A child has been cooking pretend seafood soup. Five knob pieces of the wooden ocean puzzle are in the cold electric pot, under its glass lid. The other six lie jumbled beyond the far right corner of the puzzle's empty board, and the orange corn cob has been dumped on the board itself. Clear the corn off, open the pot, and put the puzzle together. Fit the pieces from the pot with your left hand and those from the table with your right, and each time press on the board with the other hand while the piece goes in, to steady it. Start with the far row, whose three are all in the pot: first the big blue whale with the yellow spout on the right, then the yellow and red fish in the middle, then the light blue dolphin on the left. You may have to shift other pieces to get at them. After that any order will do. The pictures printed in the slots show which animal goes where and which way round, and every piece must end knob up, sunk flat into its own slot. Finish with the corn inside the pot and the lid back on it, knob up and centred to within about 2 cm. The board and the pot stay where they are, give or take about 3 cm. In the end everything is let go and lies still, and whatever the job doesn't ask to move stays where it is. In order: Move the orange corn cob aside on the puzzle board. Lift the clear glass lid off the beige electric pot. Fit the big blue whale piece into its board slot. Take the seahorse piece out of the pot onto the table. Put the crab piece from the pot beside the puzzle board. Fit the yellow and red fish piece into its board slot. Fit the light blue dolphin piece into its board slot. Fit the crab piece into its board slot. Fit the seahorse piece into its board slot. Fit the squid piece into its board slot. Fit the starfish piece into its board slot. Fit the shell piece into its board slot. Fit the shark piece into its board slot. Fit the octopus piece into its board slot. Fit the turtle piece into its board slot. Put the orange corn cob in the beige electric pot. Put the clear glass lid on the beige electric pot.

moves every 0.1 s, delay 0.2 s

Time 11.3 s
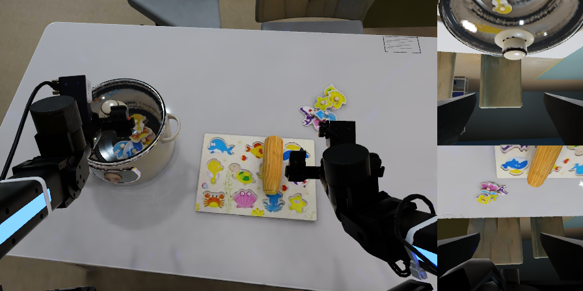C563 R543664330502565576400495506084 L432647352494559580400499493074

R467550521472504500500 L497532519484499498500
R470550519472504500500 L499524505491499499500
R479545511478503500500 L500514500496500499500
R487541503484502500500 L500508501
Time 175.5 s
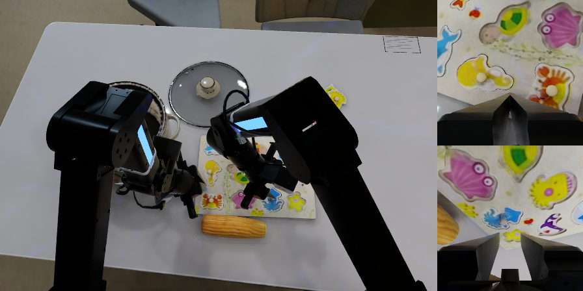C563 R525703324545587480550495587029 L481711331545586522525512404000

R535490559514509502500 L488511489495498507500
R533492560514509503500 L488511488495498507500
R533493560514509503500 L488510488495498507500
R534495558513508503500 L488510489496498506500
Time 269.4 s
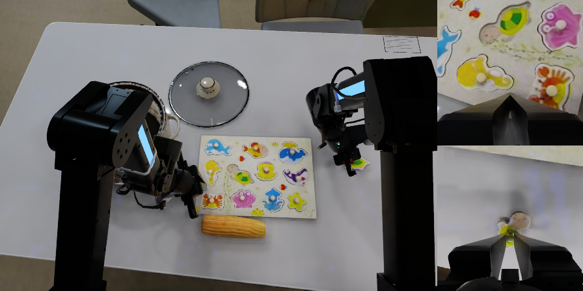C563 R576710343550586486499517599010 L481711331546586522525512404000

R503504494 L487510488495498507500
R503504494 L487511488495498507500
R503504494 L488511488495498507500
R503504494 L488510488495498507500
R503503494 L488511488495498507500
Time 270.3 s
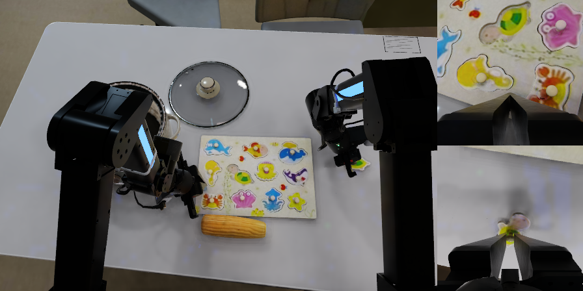C563 R577711343552584486499517599010 L481711331546586522525512404000

R500500497 L488511488495498507500
R500500497 L488511488495498507500
L488511488495498507500
L488511488495498507500
L488511488495498507500
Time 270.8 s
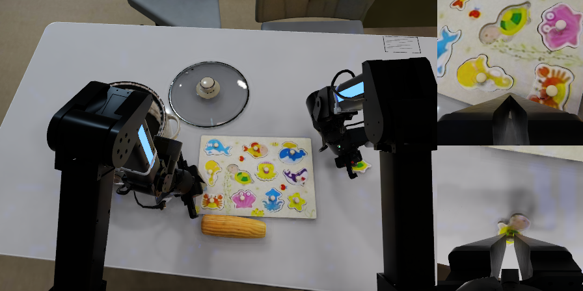C563 R577711342552584484499519598010 L481711331546586522525512404000

R499499503501500501514 L487511488495498507500
R499498504501500500508 L487511488495498507500
R499497505502500500511 L488511488495498507500
R500496506502500499505 L488510488495498507500
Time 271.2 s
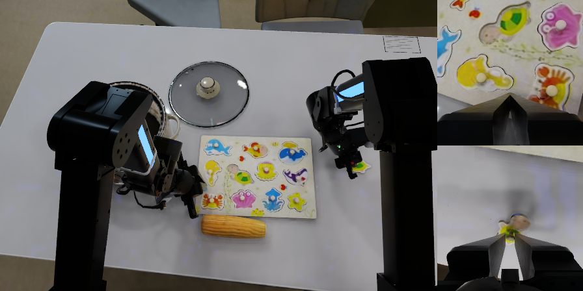C563 R577711341551584484500519598015 L481711331546586522525512404000

R500491506502500499507 L488511488495498507500
R500485506503500499505 L488511488495498507500
R500483507503500499505 L488510488495498507500
R500484507 L487510488495498507500
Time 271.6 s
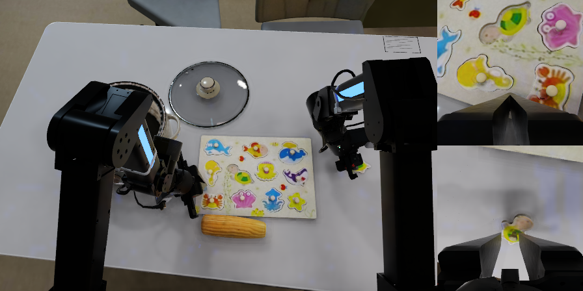C563 R577710341551584483500520598026 L481711331546586522525512404000

R500490505497493503500 L487511488495498507500
R500494506491487506500 L488511488495498507500
R501497506481473514500 L488511488495498507500
R502498505474462520500 L488511488495498507500
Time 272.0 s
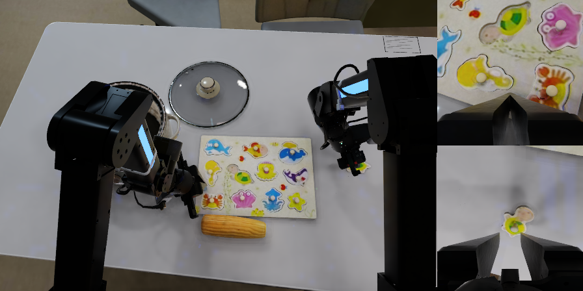C563 R577707341550585482495523597029 L481711331546586522525512404000

R502499503471455524500 L488511488495498507500
R501500503471452527500 L488511488495498507500
R500500503474450529500 L487510488495498507500
R501499502476450531500 L487511488495498507500
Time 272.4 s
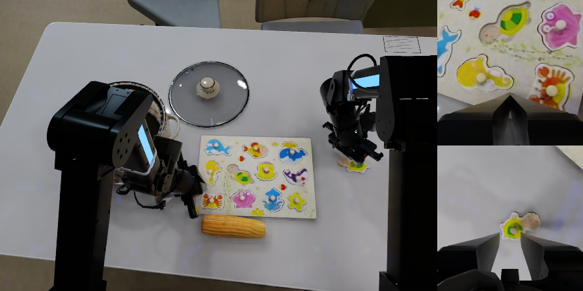C563 R577708342533590471439544566029 L481711331546586522525512404000

R501499502479451532500 L488511488495498507500
R500499502481451534500 L488511488495498507500
R499499502487461528500 L488511488495498507500
R499498502492471521500 L488511488495498507500
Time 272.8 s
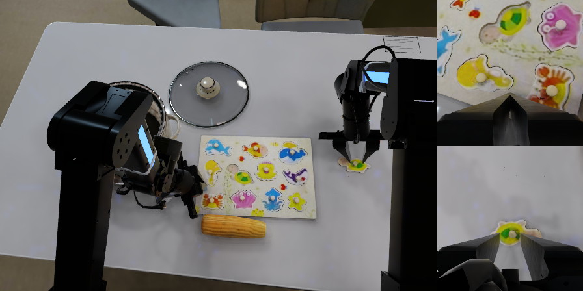C563 R578708342516590459402520507029 L481711331546586522525512404000

R499498504497485511500 L488511488495498507500
R499498504500494505500 L487510488495498507500
R500498505 L487511488495498507500
R500498505 L488511488495498507500
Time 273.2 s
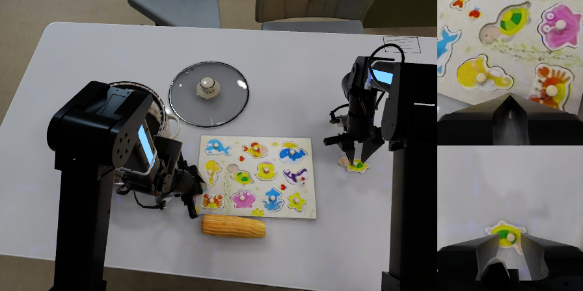C563 R577708341510589455402502482029 L481711331546586522525512404000

R500498505 L488510488495498507500
R500498505 L488511488495498507500
R500498505 L488511488495498507500
R500499505 L488511488495498507500
R500499504 L487511488495498507500
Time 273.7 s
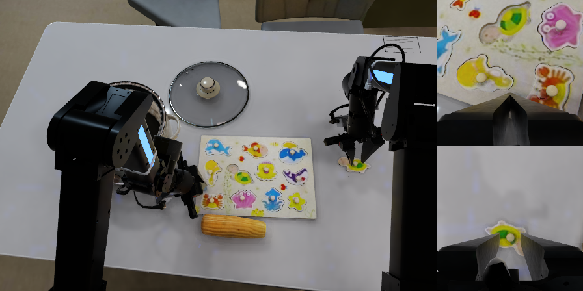C563 R577708341510589455402501482029 L481711331546586522525512404000

R500499502 L487511488495498507500
L488510488495498507500
L488510488495498507500
L488511488495498507500
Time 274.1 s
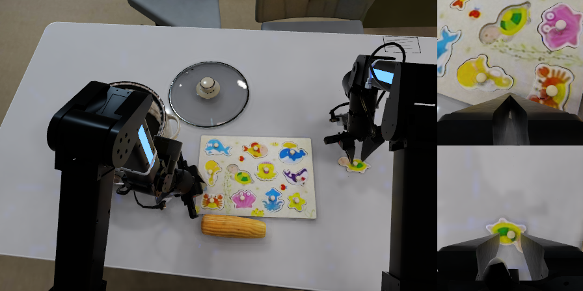C563 R578708342510589456402502482029 L481711331546586522525512404000

L488511488495498507500
R499503498499499500500 L488511488495498507500
R499505496499498500500 L488511488495498507500
R499506496 L487511488495498507500
R500507497 L487510488495498507500
R501508499 L488510488495498507500
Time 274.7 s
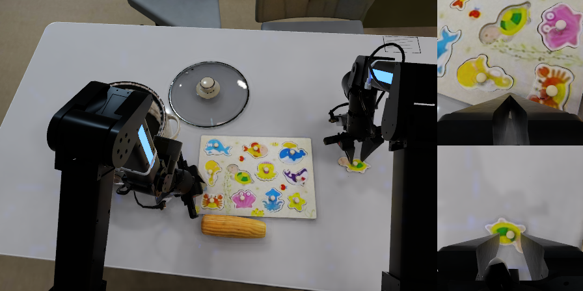C563 R577709341510589456402501480029 L481711331546586522525512404000

R501508498 L488511488495498507500
R501509498 L488511488495498507500
R501509499 L488510488495498507500
R501508499 L488511488495498507500
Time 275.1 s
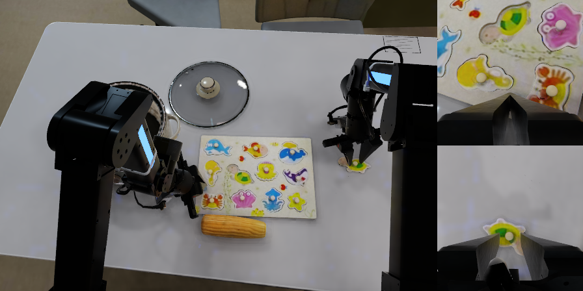C563 R577711341510589456402501480029 L481711331546586522525512404000

R501508499 L488511488495498507500
R500500500 L487511488495498507500
L487510488495498507500
L488510488495498507500
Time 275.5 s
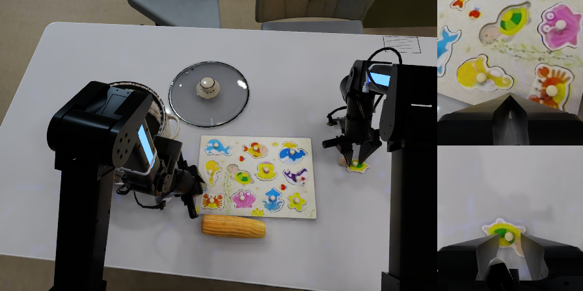C563 R577711341510589456402501480029 L481711331546586522525512404000

L488511488495498507500
R500500499500500500485 L488511488495498507500
R500498499500500500485 L488511488495498507500
R501499500500500500478 L488511488495498507500
R501499500500500500485 L487510488495498507500
R501499500500500500491 L487511488495498507500
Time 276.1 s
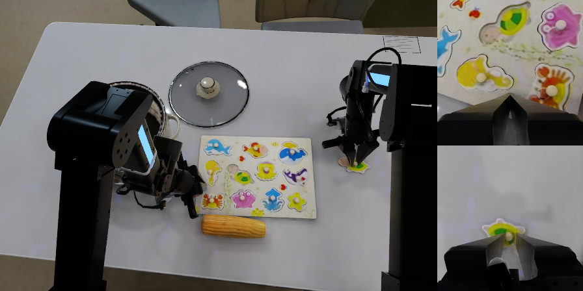C563 R577711341510589456402501480010 L481711331546586522525512404000

R501499500500500500491 L488511488495498507500
R501499500500500500491 L488511488495498507500
R501496500 L488511488495498507500
R501494500 L488511488495498507500
R500489499 L488511488495498507500
R500485498 L487511488495498507500
R500483498 L487511488495498507500
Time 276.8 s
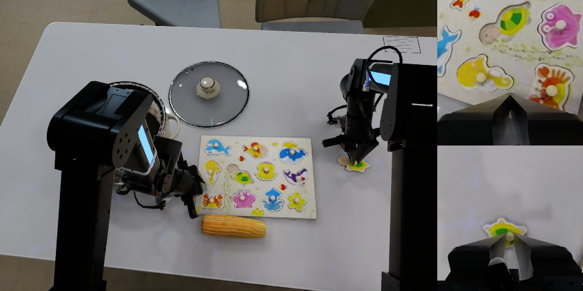C563 R577710342510589457402501480010 L481711331546586522525512404000

R500483498 L488511488495498507500
R500489497 L488511488495498507500
R499495497 L488511488495498507500
R499499497 L488511488495498507500
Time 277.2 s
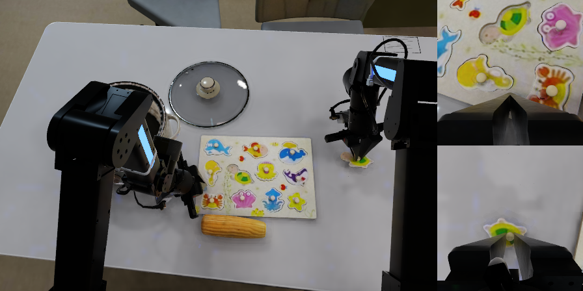C563 R577704342510590457402501480010 L481711331546586522525512404000

R499500497 L488511488495498507500
R499500498 L487511488495498507500
R499499498 L487510488495498507500
L488511488495498507500
L488511488495498507500
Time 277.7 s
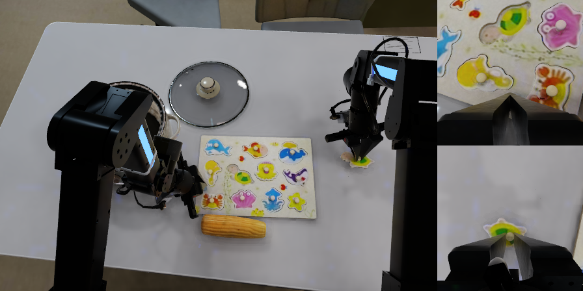C563 R577704341510589456402501480010 L481711331546586522525512404000

L488510488495498507500
L488511488495498507500
R494497499500501500491 L488511488495498507500
R487493499500502500491 L488511488495498507500
R465493498501506500491 L487511488495498507500
R446495496501509500491 L487510488495498507500
R431499495502511501491 L488511488495498507500
R428500495502512501491 L488511488495498507500
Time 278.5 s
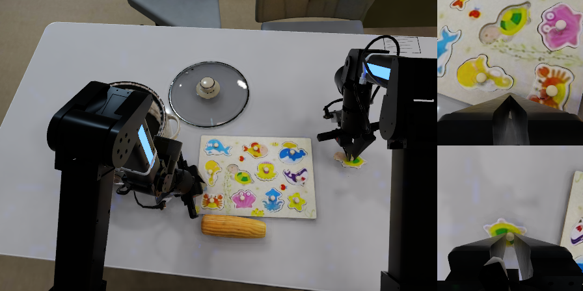C563 R566701340508589455401501484010 L481711331546586522525512404000

R429501496502514500491 L488511488495498507500
R430501496502514500491 L488511488495498507500
R430502496502514500491 L488511488495498507500
R430503495501514500491 L488511488495498507500
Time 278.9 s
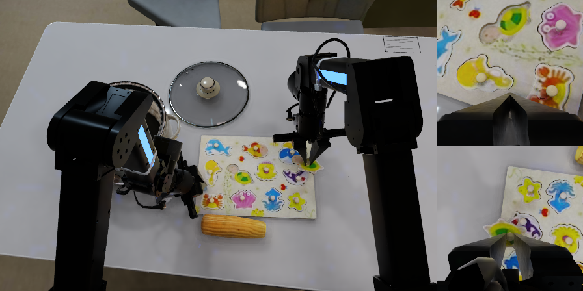C563 R541701338503590456400501495010 L481711331546586522525512404000

R431504495500514499491 L487511488495498507500
R432504495500514499491 L487510488495498507500
R450510495499511499491 L488510488495498507500
R467516496499508499491 L488511488495498507500
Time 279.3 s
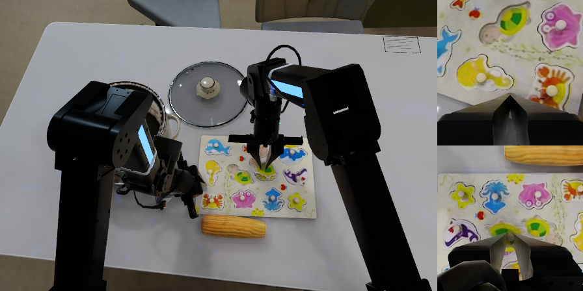C563 R511701336495591458401501512010 L481711331546586522525512404000

R489518500499505499491 L488511488495498507500
R498517502500503499491 L488511488495498507500
R500510503 L488511488495498507500
R500506503 L488511488495498507500
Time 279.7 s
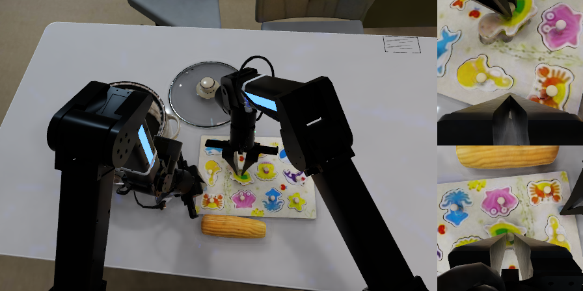C563 R503706334494590457402502518010 L481711331546586522525512404000

R500503503 L487510488495498507500
R500503503 L487511488495498507500
R501504502 L488511488495498507500
R501504502 L488511488495498507500
R501503501 L488511488495498507500
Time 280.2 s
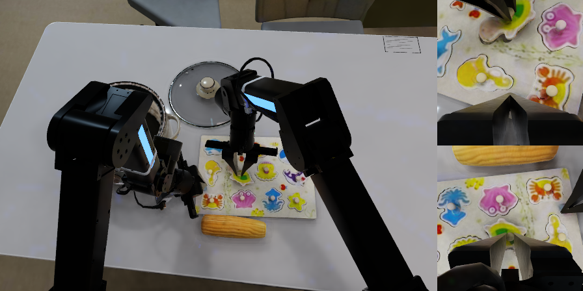C563 R502707335493590458402501519010 L481711331546586522525512404000

R501502501 L488511488495498507500
L488511488495498507500
L488511488495498507500
L487511488495498507500
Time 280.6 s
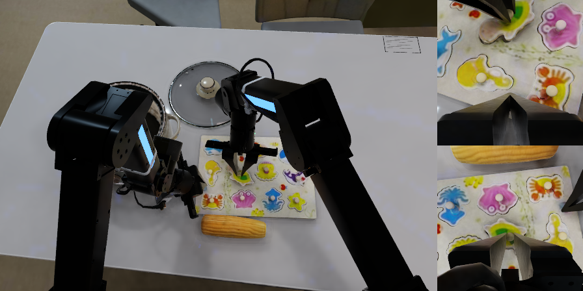C563 R502708335493590458402501519010 L481711331546586522525512404000

L487510488495498507500
R500503502 L488511488495498507500
R499505504 L488511488495498507500
R500504503 L488511488495498507500
R501503501 L488511488495498507500
R501503500 L488511488495498507500
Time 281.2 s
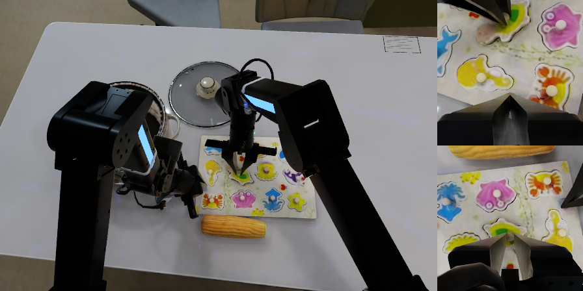C563 R502709336493591459402501520010 L481711331546586522525512404000

R501503500 L487511488495498507500
R501503500 L487510488495498507500
R501504502 L488511488495498507500
R501506503 L488511488495498507500
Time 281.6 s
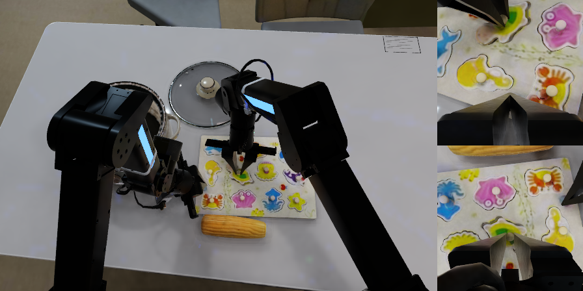C563 R502710337493590458402501520010 L481711331546586522525512404000

R501506503 L488511488495498507500
R502505502 L488511488495498507500
R502505501 L488511488495498507500
R502505502 L488511488495498507500
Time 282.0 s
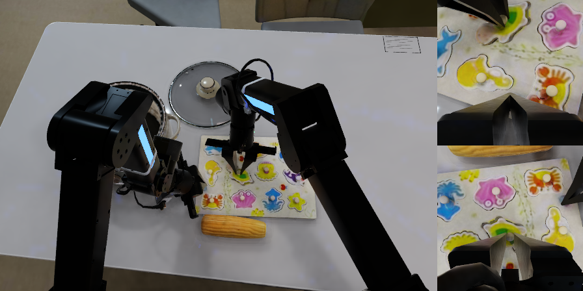C563 R502710337492590456402501520010 L481711331546586522525512404000

R502505502 L487511488495498507500
R502505501 L487511488495498507500
R502505501 L488511488495498507500
R502505502 L488510488495498507500
R503505500 L488511488495498507500
R504505499500499498491 L488511488495498507500
R505505498 L488511488495498507500
R506506496 L488511488495498507500
R506506496 L487510488495498507500
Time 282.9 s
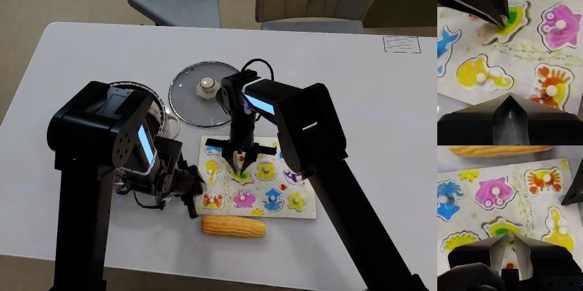C563 R502710337492590456402501520010 L481711331546586522525512404000

R507506495 L487511488495498507500
R507506494499499498491 L488511488495498507500
R507506494498499498491 L488510488495498507500
R508506494498499497491 L488510488495498507500
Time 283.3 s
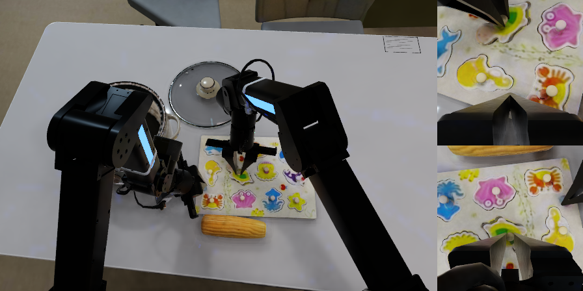C563 R502710337492590458402500520010 L481711331546586522525512404000

R508507494499499497491 L488511488495498507500
R509507493499499497491 L488511488495498507500
R509507493499498497491 L488511488495498507500
R509507493498498497491 L487511488495498507500
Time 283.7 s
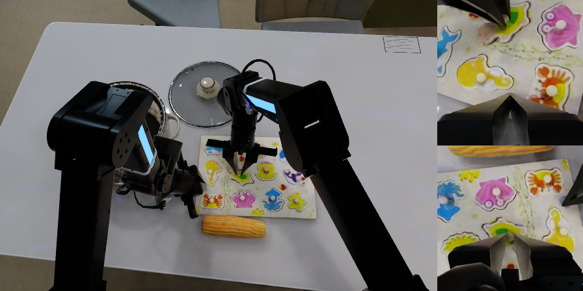C563 R502710336491590458402500520010 L481711331546586522525512404000

R509507493498499496491 L487510488495498507500
R506507496499499497491 L488511488495498507500
R505507499500499497491 L488511488495498507500
R503507501 L488511488495498507500
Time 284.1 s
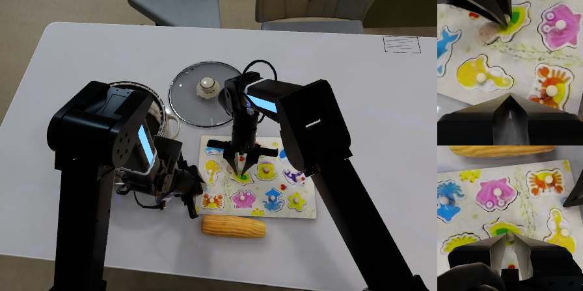C563 R502710336490590458402499520010 L481711331546586522525512404000

R502507502501499498491 L488511488495498507500
R501507504502499498491 L488511488495498507500
R500507505503499499491 L487511488495498507500
R500507505503499499491 L487510488495498507500
